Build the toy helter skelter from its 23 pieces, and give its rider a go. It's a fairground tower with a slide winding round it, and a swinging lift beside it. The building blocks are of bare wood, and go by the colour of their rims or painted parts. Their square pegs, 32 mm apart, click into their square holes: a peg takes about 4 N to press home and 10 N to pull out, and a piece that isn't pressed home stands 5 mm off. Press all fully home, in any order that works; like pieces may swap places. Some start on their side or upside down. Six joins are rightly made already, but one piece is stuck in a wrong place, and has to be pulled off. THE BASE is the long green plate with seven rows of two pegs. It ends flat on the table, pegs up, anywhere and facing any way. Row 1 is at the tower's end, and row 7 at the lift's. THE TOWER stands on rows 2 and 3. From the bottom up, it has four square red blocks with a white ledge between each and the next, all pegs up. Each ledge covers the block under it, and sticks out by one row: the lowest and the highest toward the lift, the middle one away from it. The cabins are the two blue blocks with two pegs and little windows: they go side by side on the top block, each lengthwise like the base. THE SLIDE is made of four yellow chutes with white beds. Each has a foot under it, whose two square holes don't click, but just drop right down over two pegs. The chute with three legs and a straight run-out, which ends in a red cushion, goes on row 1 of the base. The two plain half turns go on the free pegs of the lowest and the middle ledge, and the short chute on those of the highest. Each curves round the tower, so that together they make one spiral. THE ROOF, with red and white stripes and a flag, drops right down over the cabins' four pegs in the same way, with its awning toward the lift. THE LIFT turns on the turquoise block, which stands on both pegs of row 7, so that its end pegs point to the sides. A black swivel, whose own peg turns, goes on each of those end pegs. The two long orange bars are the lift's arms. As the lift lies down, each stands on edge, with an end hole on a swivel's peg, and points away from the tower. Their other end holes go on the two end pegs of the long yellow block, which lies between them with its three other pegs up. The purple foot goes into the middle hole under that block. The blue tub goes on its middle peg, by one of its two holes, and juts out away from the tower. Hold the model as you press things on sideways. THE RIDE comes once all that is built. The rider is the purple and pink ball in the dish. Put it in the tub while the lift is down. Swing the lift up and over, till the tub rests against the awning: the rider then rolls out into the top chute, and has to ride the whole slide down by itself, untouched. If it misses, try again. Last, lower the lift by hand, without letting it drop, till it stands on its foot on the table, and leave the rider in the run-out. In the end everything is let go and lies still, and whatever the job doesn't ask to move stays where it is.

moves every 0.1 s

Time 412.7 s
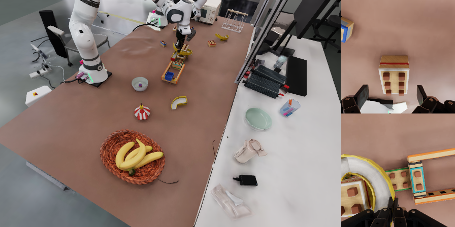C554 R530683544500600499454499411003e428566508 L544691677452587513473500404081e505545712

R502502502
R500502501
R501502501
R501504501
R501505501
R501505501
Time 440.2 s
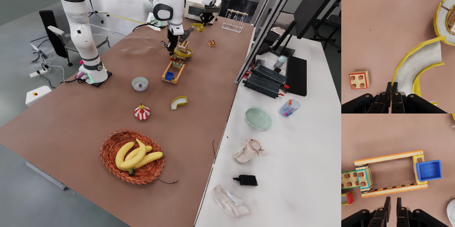C554 R513665505500600500454500411014e406549491 L583658606500600499401500484004e512552694

L466500480500488500496
L479499488501493499496
L483500490501492499496
L478500487500487500496
L472500484500488500496
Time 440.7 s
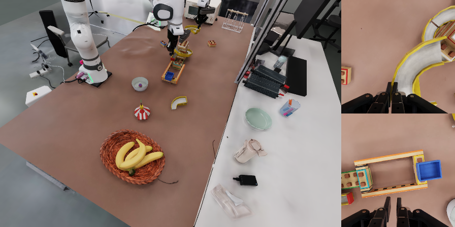C554 R513665505500600500454500411014e406549491 L572659598500600499406500466004e509551693

L473499485500487500496
L475500485500483499496
L481500488500489500496
L482501489500489500496
L484502490500484500496
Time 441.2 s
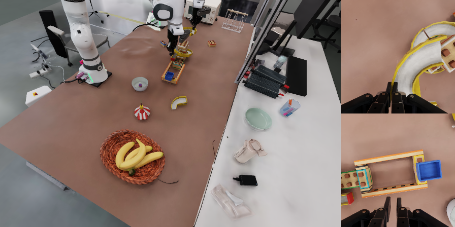C554 R513665505500600500454500411014e406549491 L559659591500600499419499441004e506551691

L476504486501482499496
L476506485501482499496
L490511491500481500496
L496515494500481500496
L498517495500487500496
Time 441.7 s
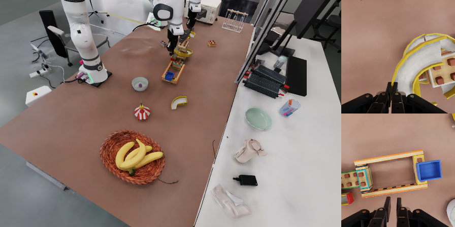C554 R513665505500600500454500411014e406549491 L551664586500600500444500417004e506552688

L497513494500493499496
L499509494500495499496
L500508496500496499496
L500508496500497500496
L500507496500497500496
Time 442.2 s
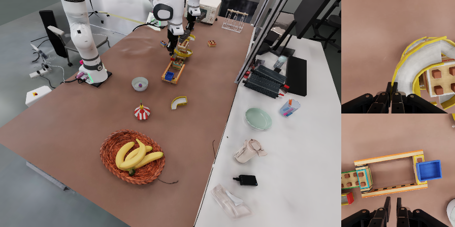C554 R513665505500600500454500411014e406549491 L550669584500600500451500413004e506554685

L500506496500497500496
L499506495500497500496
L499505496
L500502497
hold
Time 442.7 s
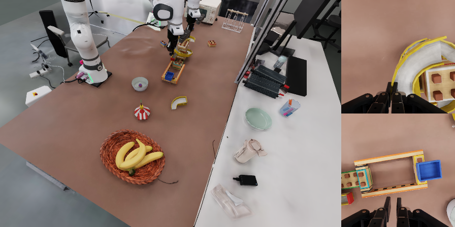C554 R513665505500600500454500411014e406549491 L550671583500600500454500411004e507555684

hold
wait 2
L500500498
L500501495
L499502494
L499502494
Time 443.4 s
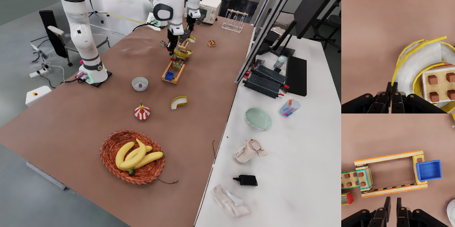C554 R513665505500600500454500411014e406549491 L550671581500600500454500411004e507555683

L500501497
L500501499
L500502500
L500502500
L500503500
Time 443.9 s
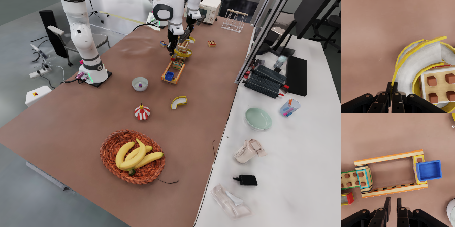C554 R513665505500600500454500411014e406549491 L549672581500600500454500411004e508556682

L501504500
L501505500
L501505499
L500504500
L500505500
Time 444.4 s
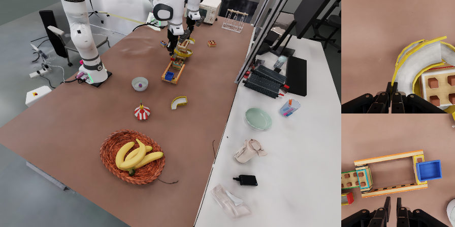C554 R513665505500600500454500411014e406549491 L549674580500600500454500411004e508556681

L500505500
L501505500
L501503500
L501503500
L500502500
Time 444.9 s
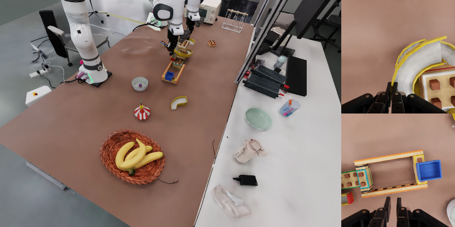C554 R513665505500600500454500411014e406549491 L549675580500600500454500411004e508557681

hold
hold
hold
R498503515500497500540 L500500500500501499514
R496507529500494500540 L500500500500500499511
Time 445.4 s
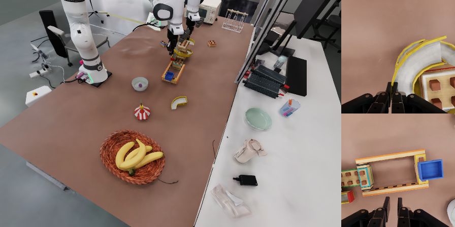C554 R513665509500600500457500410021e406549491 L549676580501600500454500411009e508557681

R495510539500493500540 L500500500500500500511
R498508524500496499540
R498506521500496499540
R496507526500495500539
R494510537500494500530
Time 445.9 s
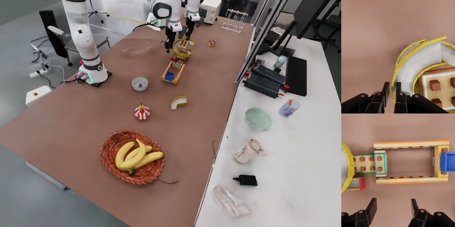C554 R510669525500600500467500406065e407550495 L550676580501600500454500411015e508557681

R499508525500496500521
R500506521500496499512 L503487502
R498506527500494500500 L506474504500499500500
R494510538500493500500 L508465506
R498508526500496500500 L505477504
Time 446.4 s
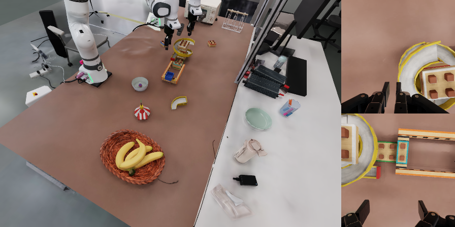C554 R507673540500600500476500403082e410552500 L552665582501600500455500411015e507554685

R500506521500496499500 L512490508500498500500
R498506526500494500500 L522494514500496500500
R495510537499493500500 L528489519500495500500
R498509525499496500500 L517490513
R500506521499496499500 L516496511500498500500
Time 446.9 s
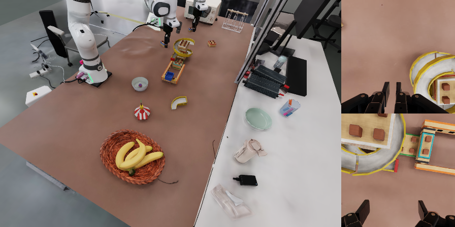C554 R505677553500600500485500401082e413554505 L561660589501600500460500408015e508552689

R498506526500494499500 L522501514500497500500
R495509537500493500500 L531500520500495500500
R498508525500496500500 L520498513
R501506521499496500500 L517499512500498500500
R498506526499494500500 L522500515500497500500
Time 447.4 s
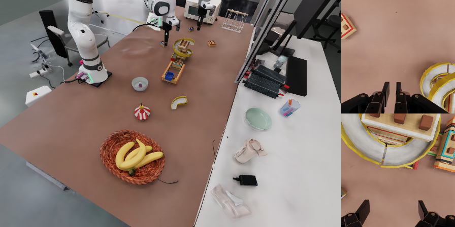C554 R503680567500600500496500400082e415557509 L573660597501600500466500406015e509552691

R495510538499493500500 L531501521500495500500
R498508525500496500500 L520500513
R500506518500496500500 L517500511500498500500
R499505521500494500500 L523500514500497500500
R495508533500493500500 L533501521500495500500
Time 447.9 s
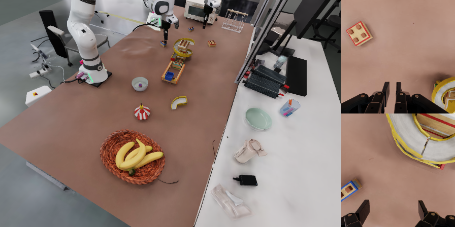C554 R500683582500600501507501400082e418562515 L586660606501600500472500404015e512552692

R498507521499496499500 L520501512
R500504514499496499500 L516501509500498500500
R500504516499494500500 L522500513500497500500
R497507526500493500500 L533501521500495500500
R498506517499496500500 L520501513
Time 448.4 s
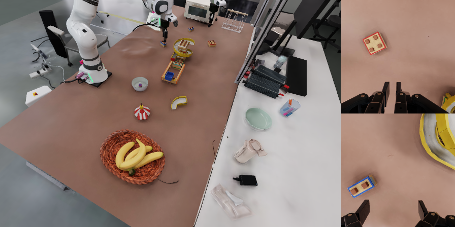C554 R499687593500600500516500401082e420567521 L598660615501600500478500402015e516553693

R500504512500495500500 L516504509500497500500
R500503514500493500500 L522506513500496500500
R498506521500493500500 L531508519500496500500
R498507521499492500500 L527514516500496500500
R499505520499491500500 L522519511500495500500
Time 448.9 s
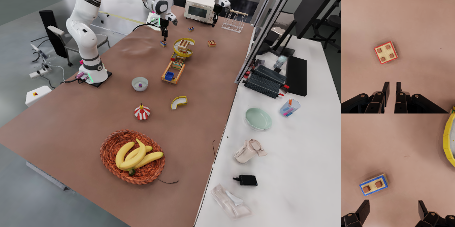C554 R497689601500600500529501404082e422571525 L609665623500600500485500401015e521556693

R500503514499494500500 L517517508500495500500
R499505514500493499500 L515520508500495500500
R498505515500490499500 L512523506500495499500
R498506518500489500500 L513529506500493499500
R499507517499489500500 L511529505500493500500
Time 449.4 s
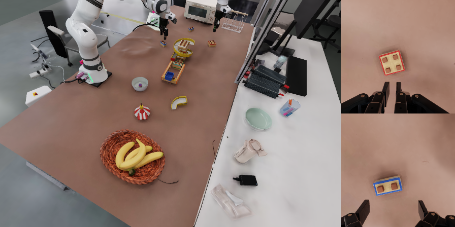C554 R496691610500600501545501411082e424575528 L616677627500600500496500400015e526560689

R501506513499489500500 L508523503500493500500
R500506512499489500500 L507521503500493499500
R500506507500491500500 L507521503500493499500
R501506503500493499500 L506519503500492500500
R501505500500495499500 L506516502500493500500
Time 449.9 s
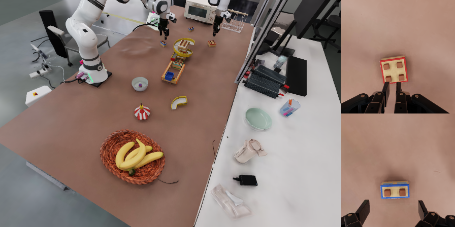C554 R495694614500600500559500419082e425579531 L619688629500600500510500400015e530564687

R500505501500496500500 L505513501500495499500
R501504501 L503507500
R502502501 L502506500500497500500
L501506500500495500500
L502509500500495500500
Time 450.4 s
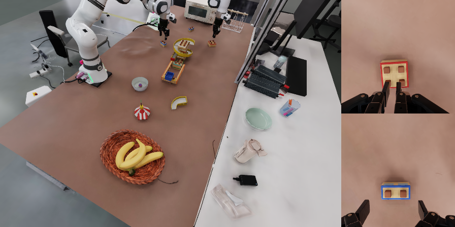C554 R496695614500600500561501421082e426580531 L620691630500600500516500401015e532566685

L502508500500496499500
L502508500500495499500
L502507500501495500500
L502505500
L502501499
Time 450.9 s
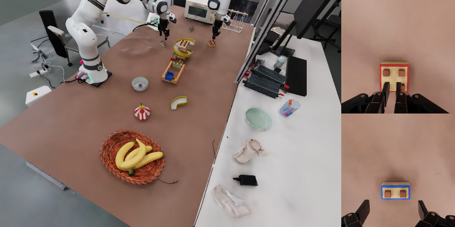C554 R496695614500600500561500421082e426580531 L620695630500600500523500403015e533568684

hold
hold
hold
hold
hold
hold
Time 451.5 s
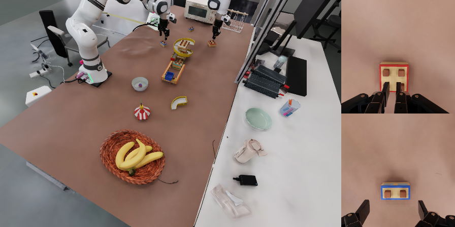C554 R496695614500600500561500421082e426580531 L620694630500600501523501403015e533568684

hold
hold
L500500500500500499540
L500500500500500499540
L500500501500500500540
L500500501500500500540
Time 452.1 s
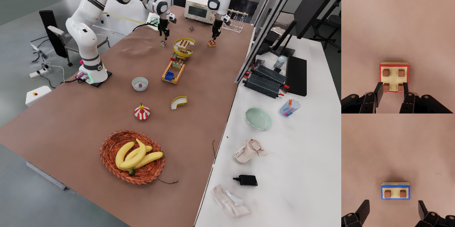C554 R496695614500600500561500421082e426580531 L620695630500600501523501403042e533568683

L500512501499501500540
L499522500499501500535
L499527500499501500526
L500514499500501500516
L500507498500500500506
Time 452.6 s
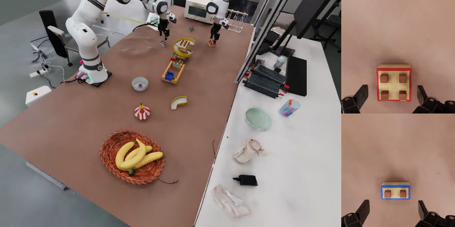C554 R496695614500600500561500421082e426580531 L620703630500600500522500402082e535571682

L500509499
L500513500
L501511498
L501507498
L501507499
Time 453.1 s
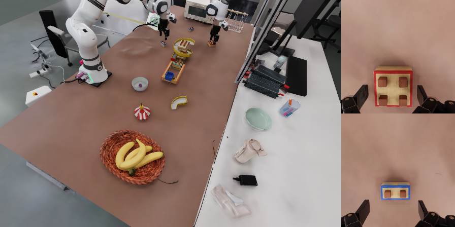C554 R496695614500600500561500421082e426580531 L620707630500600501522501403082e536573681

L501509499
L501509499
L500505499
L500502499
hold
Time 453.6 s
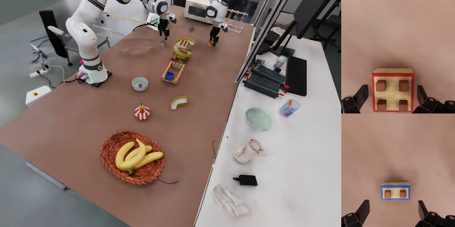C554 R496695614500600500561500421082e426580531 L620710630500600501522501403082e537574680

hold
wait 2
L500500499500500500460
L500500499500500500460
L500500500500500500460
L500500501500500500460
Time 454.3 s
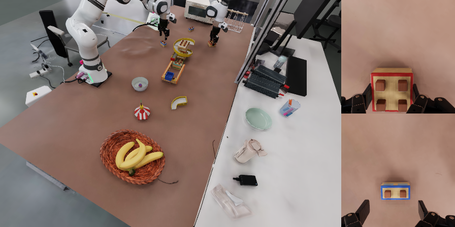C554 R496695614500600500561500421082e426580531 L620710630500600500522500403064e537574680

L500501501500500500460
L500501501500500500460
L495478496500499500460
L490456492500497500490
L480442485500493500490
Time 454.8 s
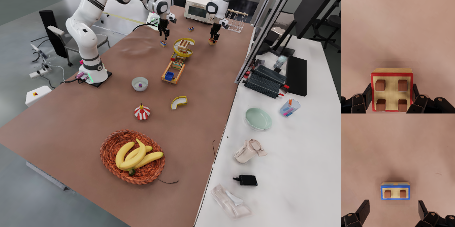C554 R496695614500600500561500421082e426580531 L618698627500600499526499403064e533569682

L475448483501491500490
L474459481501491500490
L475457481501490500490
L474453481501490500490
L472453481501490500490
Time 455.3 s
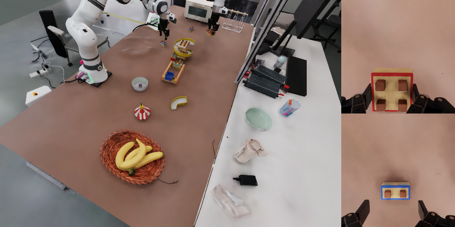C554 R496695614500600500561500421082e426580531 L604674616500600499543500410064e520559686

L469461477501490500490
L467465474501490499490
L469477475501492499490
L472486478501494500490
L476493481501494500490
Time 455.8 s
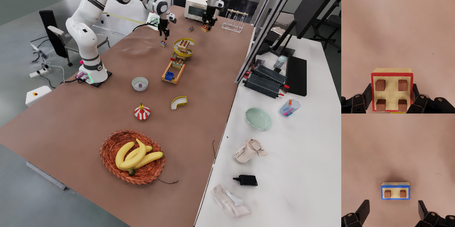C554 R496695614500600500561500421082e426580531 L588661603500600500556500417064e512555687

L485494487500496500490
L482496485500496500490
L479497484501494500490
L470498476501494500490
L480498483501496499490
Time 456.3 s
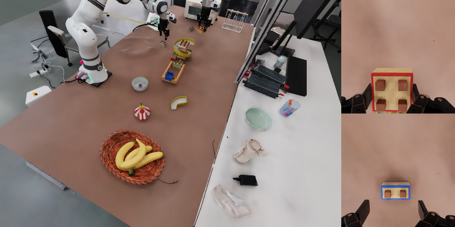C554 R496695614500600500561500421082e426580531 L577660594499600500562501422064e510555686

L485499486500495499490
L481499483500494500490
L471499475500494500490
L482499485500496500490
L486499487500495499490
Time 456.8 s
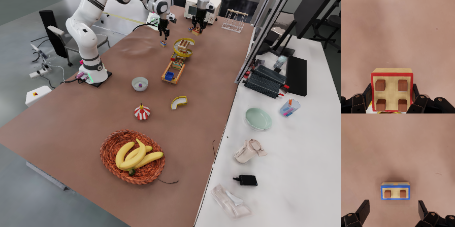C554 R496695614500600500561500421082e426580531 L567660585500600500569500427064e507556682

L481498484500493499490
L476499480501494500490
L478500480501493500490
L480499481500491500490
L474498478500490499490
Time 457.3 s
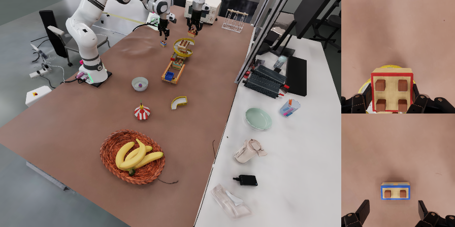C554 R496695614500600500561500421082e426580531 L555660575500600500579500439064e505557678

L474499479501490499490
L482499483501490500490
L484499485500490500490
L483499486500489500490
L483501487500489499490
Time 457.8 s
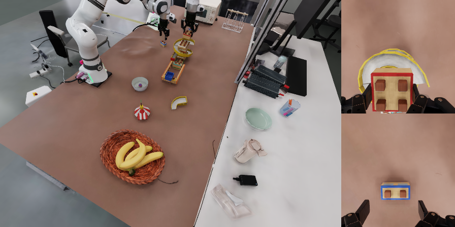C554 R496695614500600500561500421082e426580531 L545660566500600500589500455064e503560674

L487501488500490500490
L491500491500492500490
L496499494500496500490
L495502496501497499490
L495503496501496499490
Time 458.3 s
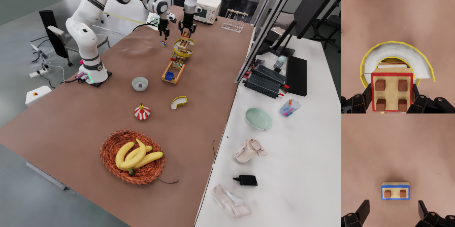C554 R496695614500600500561500421082e426580531 L541661563500600500593500464064e502561672

L495504496500497499490
L499501497
L501502499
L500505500
L500506500
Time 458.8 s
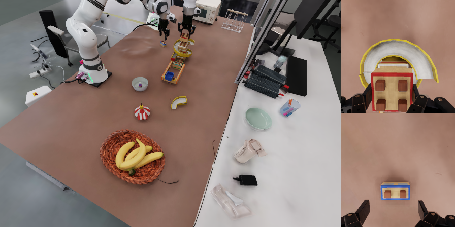C554 R496695614500600500561500421082e426580531 L540664562500600501594500467064e501562671

L500503499
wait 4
L499501501
L499504502501499501490
L499505502
L500505500
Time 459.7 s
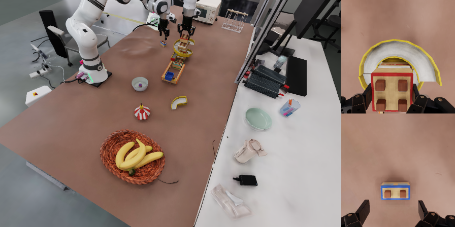C554 R496695614500600500561500421082e426580531 L540666563500600501595501468064e501563670

L500503499
L500504498
L500504499
L500504499
L500505499
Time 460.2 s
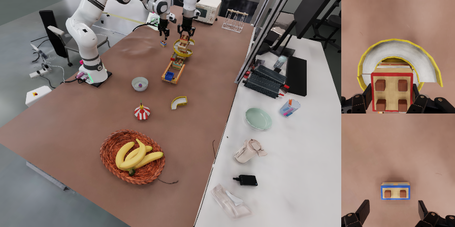C554 R496695614500600500561500421082e426580531 L540667562500600501595501468064e501563669

L500506500
L500510500
L500511501
L500511502
L500514502
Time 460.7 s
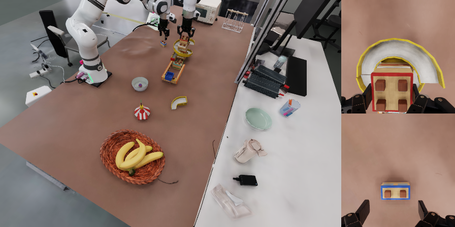C554 R496695614500600500561500421082e426580531 L540669562500600501595501468064e501563669

L500516502
L500517503
L500515503
L500514502
L500507501
L501500500
hold
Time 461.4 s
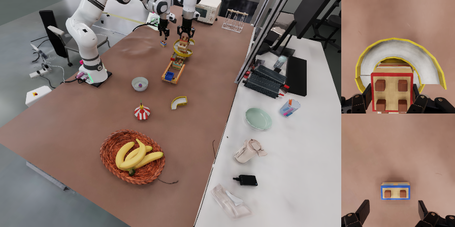C554 R496695614500600500561500421082e426580531 L540670562500600501595501468064e501563669

hold
hold
hold
R501512500
R502522501
R503527502
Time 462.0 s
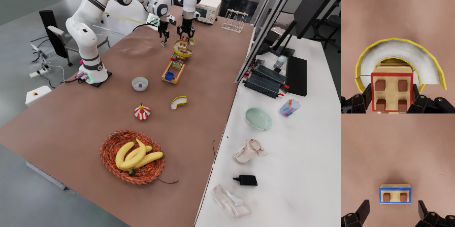C554 R496701614499600500561500421082e427583532 L540670562499600501595501468064e501564669

R503514501
R502506500
R501507500
R500512499
R501511500
